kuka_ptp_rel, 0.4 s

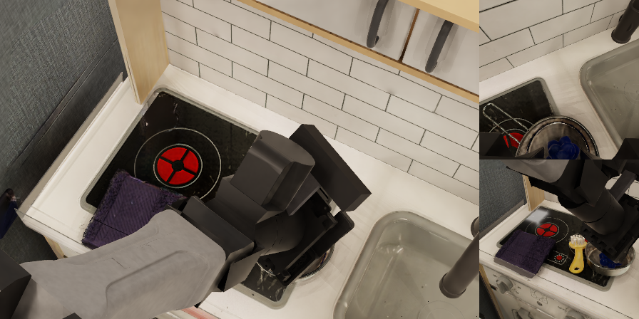R joints -11 97 49 -1 11 12, 375 -92 28, 59 -30 -75, -45 -89 0, 45. Camera 84 -177 828, 40 21 -89, 48 -88 0

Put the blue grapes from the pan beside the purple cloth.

PTP_REL {A1 0.05, A2 -2.27, A3 0.35, A4 -2.70, A5 0.17, A6 -0.23}
GRIP(0.0)
